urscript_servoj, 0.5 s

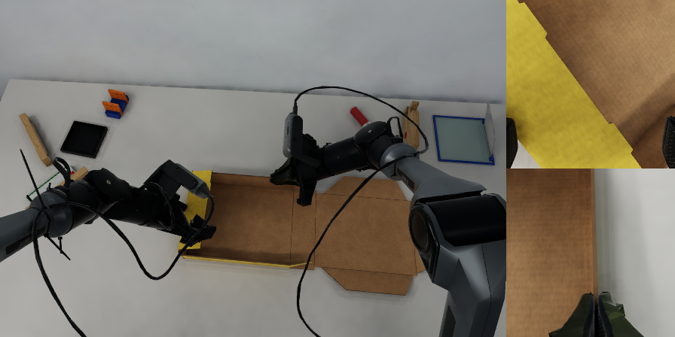R joints 12 125 -78 60 53 -117, 391 -57 46, 2 71 -70, 100 -3 -1, 2. L joints -18 96 -45 -58 33 63, 283 95 74, 17 -53 -83, -61 -72 33, 83. Camera 14 -31 821, 45 3 -89, 6 -100 0
servoj([0.2160, 2.1792, -1.3601, 1.0534, 0.9209, -2.0474]) # right
rq_move(249) # right
servoj([-0.3134, 1.6735, -0.7850, -1.0089, 0.5833, 1.0931]) # left
rq_move(43) # left

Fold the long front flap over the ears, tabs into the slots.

servoj([0.2063, 2.1906, -1.3766, 1.0492, 0.9412, -2.0598]) # right
rq_move(255) # right
servoj([-0.2484, 1.7308, -0.7301, -1.1802, 0.5820, 1.1236]) # left
rq_move(157) # left
